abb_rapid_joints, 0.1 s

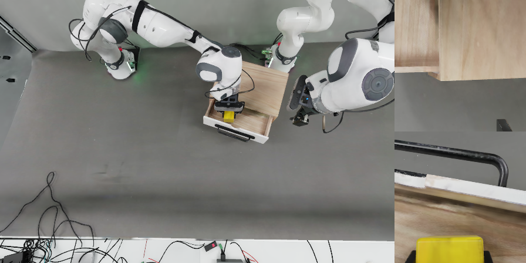R joints 57 44 6 -73 -21 127 83, 418 155 162, 28 6 -96, -15 -98 -10, 52. L joints -2 2 -10 -104 -5 90 99, 474 402 335, -31 -5 -95, -90 34 28, 83. Camera 823 27 1040, -34 -4 -94, 0 100 -4
T_ROB_R: MoveAbsJ [56.5,44.3,5.7,-73.0,-21.5,127.4,83.4], vmax, fine, tool0;
T_ROB_R: g_MoveTo 51.5;
T_ROB_L: MoveAbsJ [-1.5,1.7,-10.0,-104.3,-5.4,89.8,99.2], vmax, fine, tool0;
T_ROB_L: g_MoveTo 82.9;

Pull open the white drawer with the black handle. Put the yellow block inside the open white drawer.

T_ROB_R: MoveAbsJ [57.8,44.5,4.0,-73.4,-23.6,128.2,85.9], vmax, fine, tool0;
T_ROB_R: g_MoveTo 11.7;
T_ROB_L: MoveAbsJ [-1.6,2.3,-10.1,-103.9,-5.4,89.7,99.1], vmax, fine, tool0;
T_ROB_L: g_MoveTo 83.4;
